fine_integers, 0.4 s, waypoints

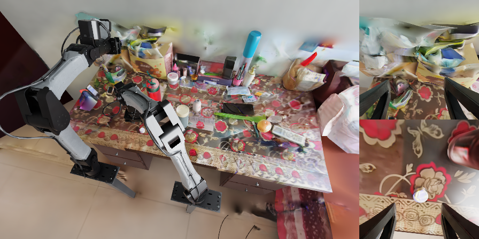R 266 107 73, 7 3 -100, 17 -98 -2, 56. L 512 282 323, 89 14 -44, 16 -99 0, 68. Camera -123 -194 809, 52 12 -85, 23 -97 0
26572,10700,7327,-31050,-2724,-1150,5647,51196,28248,32288,-25839,-2134,-16214,6771

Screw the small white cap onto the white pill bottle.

24837,10046,4478,-31443,-2806,241,5540,51107,27184,35450,-25423,-2027,-17100,6764
